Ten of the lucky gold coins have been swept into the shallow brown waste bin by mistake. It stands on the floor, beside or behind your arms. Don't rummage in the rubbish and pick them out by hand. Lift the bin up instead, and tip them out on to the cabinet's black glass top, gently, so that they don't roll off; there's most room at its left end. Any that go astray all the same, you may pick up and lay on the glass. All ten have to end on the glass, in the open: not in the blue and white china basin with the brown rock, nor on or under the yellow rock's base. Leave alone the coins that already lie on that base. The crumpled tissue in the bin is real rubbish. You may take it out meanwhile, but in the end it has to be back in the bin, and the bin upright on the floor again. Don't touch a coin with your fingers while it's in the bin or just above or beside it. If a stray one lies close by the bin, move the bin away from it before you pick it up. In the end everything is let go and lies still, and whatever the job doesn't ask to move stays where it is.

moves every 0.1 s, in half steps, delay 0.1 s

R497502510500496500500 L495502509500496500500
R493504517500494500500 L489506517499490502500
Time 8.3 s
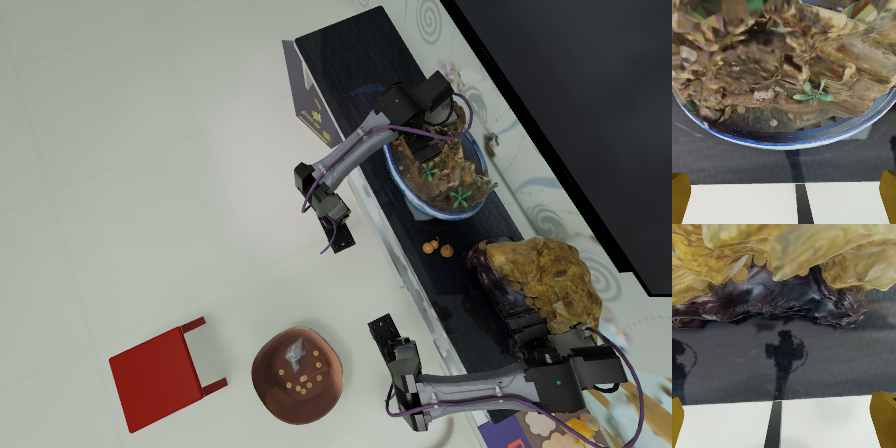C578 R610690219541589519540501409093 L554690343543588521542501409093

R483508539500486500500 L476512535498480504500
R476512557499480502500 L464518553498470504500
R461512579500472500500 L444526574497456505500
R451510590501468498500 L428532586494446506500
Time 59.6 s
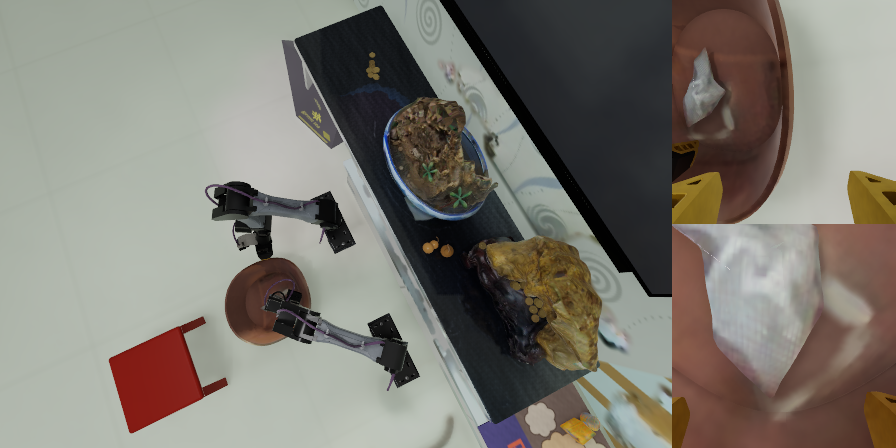C578 R444858229480598506529500596087 L420824286478588459468533589060

R459340512506500522500
R476368507505500516500
R482404504504500514500
R485424503504500514500
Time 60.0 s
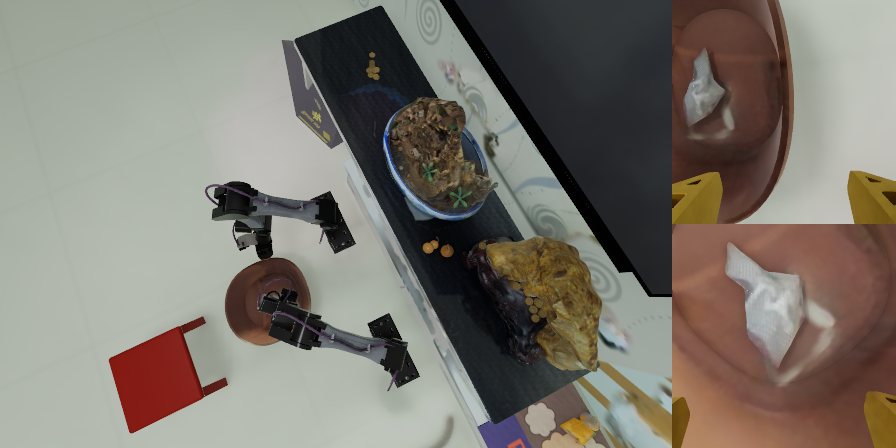C578 R442837229475596508529500596087 L420824286478588459468533589060

R478444506504500514500
R473454508504500514500
R467458510504500514500
R465458510504500514500
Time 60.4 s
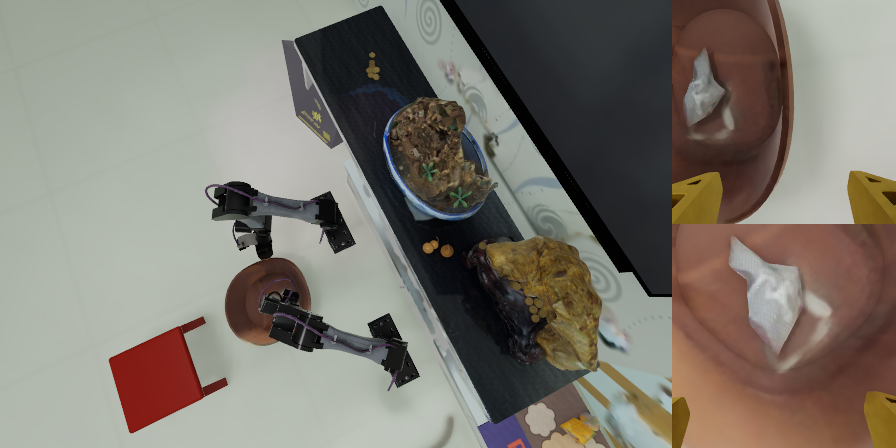C578 R444834229476597507529500596087 L420824286478588459468533589060

R465458510504500514500
R465458510504500514500
R467462510504500514500
R478476506503500511500
R492492502
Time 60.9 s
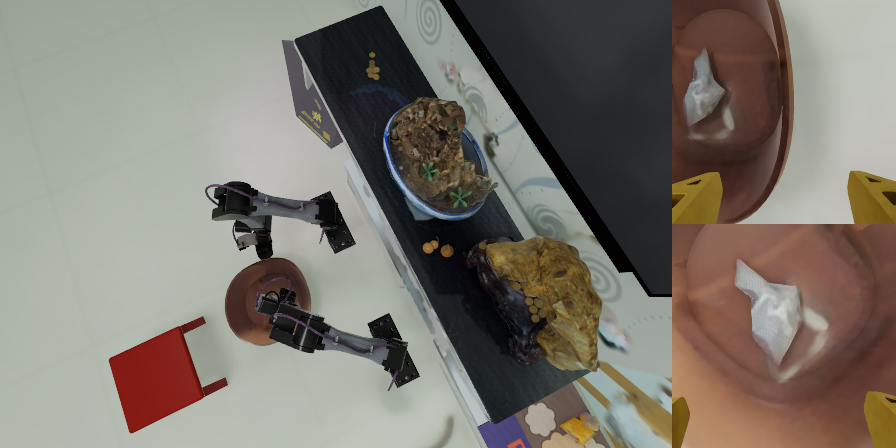C578 R440829230471595509529500596087 L420824286478588459468533589060

R503504499
R505506498
R504504497
R505504498
R505504498
R503504499
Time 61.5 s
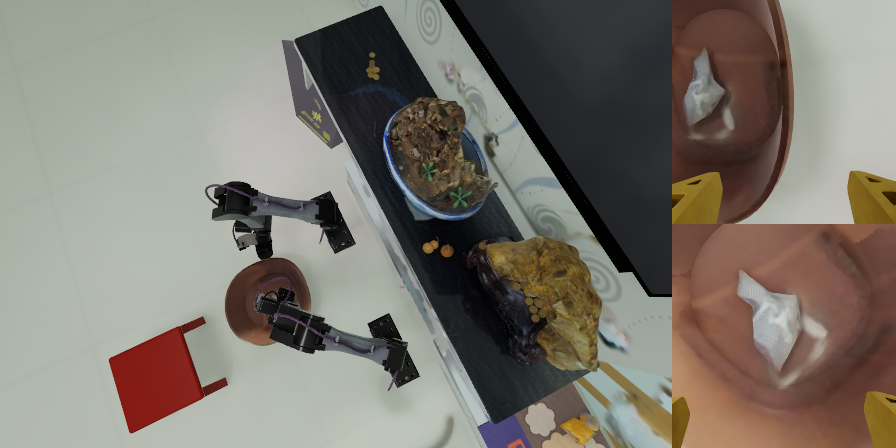C578 R439828230469595509529500596087 L420824286478588459468533589060

hold
hold
hold
hold
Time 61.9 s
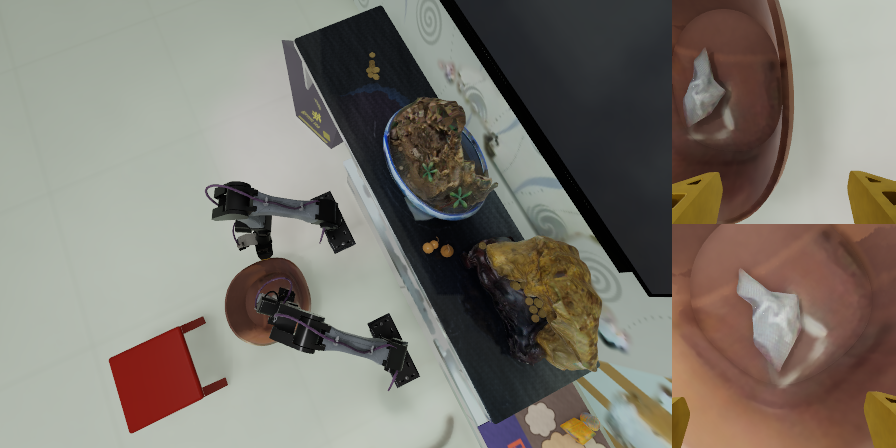C578 R439828230469595509529500596087 L420824286478588459468533589060

hold
hold
hold
hold
